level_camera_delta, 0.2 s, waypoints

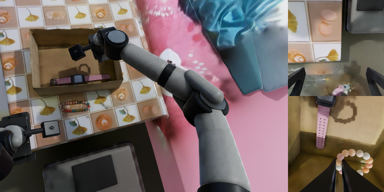R 20 689 342, 0 100 0, -42 -1 91, 9. L -185 667 26, 3 100 -4, 28 -5 -96, 89. Camera 798, 26 93 27, 96 -27 0

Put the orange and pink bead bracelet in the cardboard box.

R497534499499508500494 L500500500500500500499
